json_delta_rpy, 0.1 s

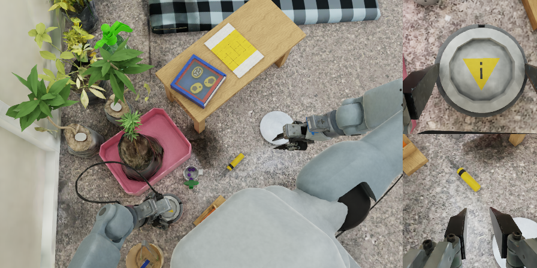R 160 -355 181, 33 47 -82, 82 -57 -1, 26. L 242 43 58, -13 -44 -89, -96 27 0, 85. Camera 96 18 1436, 19 -16 -97, -65 -76 0

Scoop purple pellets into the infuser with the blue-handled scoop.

{"left": {"position": {"x": 0.7, "y": 0.2, "z": -3.0}, "grip": 0.74}}
